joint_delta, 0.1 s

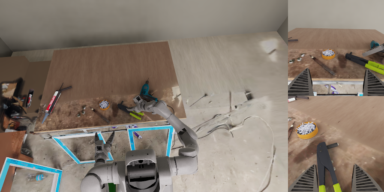R joints -18 -25 -38 -102 49 -66 -6, 604 53 79, 48 50 -72, 66 -74 -8, 81. L joints 126 -16 -6 -163 5 18 -19, 335 252 189, 92 -2 -39, -2 -100 1, 119. Camera -148 -10 1418, 53 -4 -85, -10 -100 -2

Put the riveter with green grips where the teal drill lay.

R547476419490461516562501 L500500500500500500500499
